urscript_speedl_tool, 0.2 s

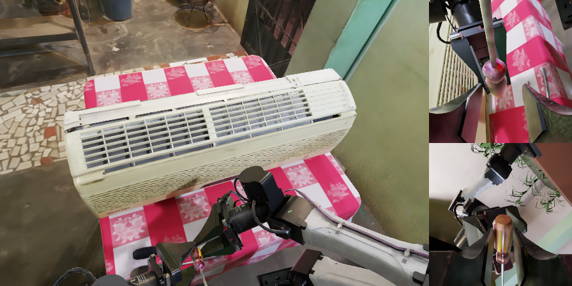R 31 589 137, -87 39 -31, 50 65 -57, 24. L 16 581 113, 89 22 40, 14 70 -70, 51. Camera 777, 9 81 58, 99 -11 0

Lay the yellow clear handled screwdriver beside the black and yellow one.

speedl(in_tool([0.000, 0.000, 0.000, 0.01, -0.01, 0.01]), a=5) # right
rq_move(255) # right
speedl(in_tool([-0.003, 0.001, -0.001, 0.00, 0.00, 0.00]), a=5) # left
rq_move(105) # left
